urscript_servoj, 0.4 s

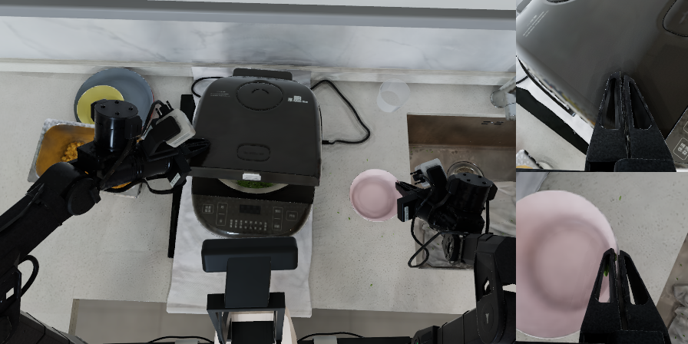R joints -15 85 -23 -31 29 -17, 329 -329 125, 63 29 -72, 32 -94 -10, 3. L joints -31 89 -83 21 -16 28, 374 85 303, 40 -70 -60, -87 -49 -1, 0. Camera 136 -10 993, 26 -1 -97, -2 -100 0
servoj([-0.2681, 1.4894, -0.4080, -0.5362, 0.5140, -0.2929]) # right
rq_move(248) # right
servoj([-0.5468, 1.5592, -1.4530, 0.3578, -0.2806, 0.4835]) # left
rq_move(255) # left

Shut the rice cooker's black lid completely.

servoj([-0.2953, 1.7132, -0.3081, -0.7985, 0.5565, -0.2265]) # right
rq_move(255) # right
servoj([-0.6054, 1.5580, -1.2841, 0.3064, -0.1763, 0.4766]) # left
